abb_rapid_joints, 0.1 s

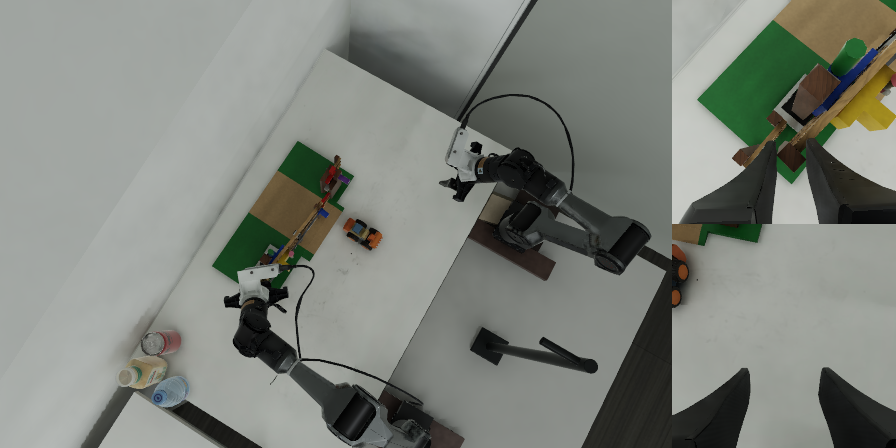R joints -11 55 -38 15 50 -28, 223 -299 159, 47 7 -88, 15 -99 0, 46. L joints -7 119 -103 -27 59 54, 488 158 137, 31 -40 -86, -78 -62 0, 19. Camera 291 131 1440, 8 -14 -99, -86 -50 0
T_ROB_R: MoveAbsJ [-11.1,55.5,-37.9,14.8,50.3,-27.9], vmax, fine, tool0;
T_ROB_R: g_MoveTo 46.1;
T_ROB_L: MoveAbsJ [-7.0,118.6,-102.6,-27.3,58.7,54.2], vmax, fine, tool0;
T_ROB_L: g_MoveTo 19.4;

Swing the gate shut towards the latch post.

T_ROB_R: g_MoveTo 46.3;
T_ROB_L: MoveAbsJ [-6.5,118.1,-102.3,-26.4,58.9,53.6], vmax, fine, tool0;
T_ROB_L: g_MoveTo 17.9;
